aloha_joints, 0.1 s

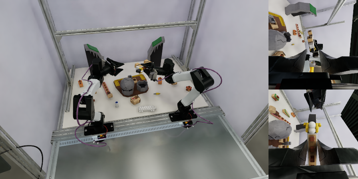R joints 25 71 32 47 -51 -77, 289 -51 278, 24 97 9, 11 -12 99, 31. L joints -15 56 44 8 38 -77, 269 99 316, 61 -79 -7, -11 -17 98, 47. Camera -687 178 999, 72 -13 -69, -18 -98 0
[-0.265, 0.969, 0.767, 0.135, 0.659, -1.336, 0.55, 0.441, 1.247, 0.557, 0.815, -0.886, -1.350, 0.37]

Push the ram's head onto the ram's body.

[-0.265, 0.969, 0.767, 0.135, 0.659, -1.336, 0.56, 0.366, 1.088, 0.482, 0.559, -0.849, -1.224, 0.00]
